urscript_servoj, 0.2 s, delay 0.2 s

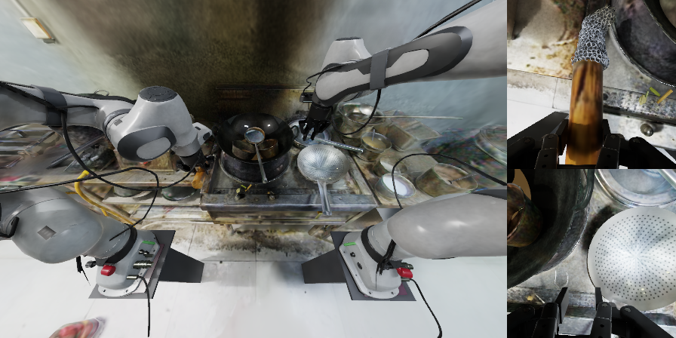R joints 17 -14 8 -136 2 123 18, 425 -276 220, 3 0 -100, 9 -100 0, 35. L joints -26 -33 -27 -159 -8 132 -56, 251 206 168, 16 4 -99, 18 -98 -1, 42. Camera -120 -16 645, 63 0 -77, 1 -100 0
servoj([0.2931, -0.2482, 0.1454, -2.3665, 0.0348, 2.1448, 0.3105]) # right
rq_move(155) # right
servoj([-0.4521, -0.5819, -0.4739, -2.7770, -0.1385, 2.3111, -0.9717]) # left
rq_move(133) # left

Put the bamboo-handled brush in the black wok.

servoj([0.2915, -0.2761, 0.1435, -2.4034, 0.0466, 2.1344, 0.3055]) # right
rq_move(158) # right
servoj([-0.4710, -0.6132, -0.4512, -2.7761, -0.1705, 2.2782, -0.9305]) # left
rq_move(250) # left
